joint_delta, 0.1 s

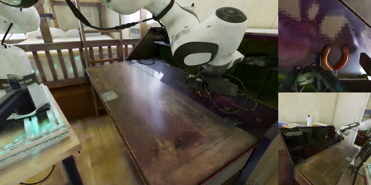R joints -84 62 50 -89 -18 143 -66, 591 -453 8, 46 23 -86, -42 91 2, 70. Camera 38 -672 288, 57 67 -47, 76 -65 0

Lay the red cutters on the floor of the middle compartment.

R501514502510502508494501
